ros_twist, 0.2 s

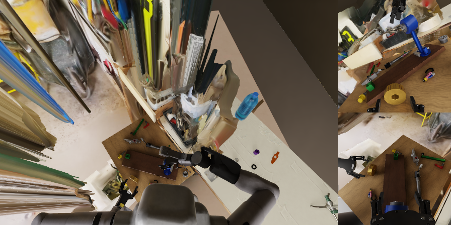R 315 53 145, 16 70 -70, 98 -20 2, 70. L 192 232 -11, 92 -34 -22, -40 -77 -50, 69. Camera 37 12 1202, 47 2 -88, 5 -100 1

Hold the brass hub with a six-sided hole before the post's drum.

right_twist: {linear: {x: -0.009, y: -0.004, z: -0.011}, angular: {x: 0.00, y: 0.02, z: -0.01}}
right_gripper: {position: 0.070}
left_twist: {linear: {x: 0.003, y: 0.007, z: -0.008}, angular: {x: 0.00, y: 0.01, z: 0.02}}
left_gripper: {position: 0.069}
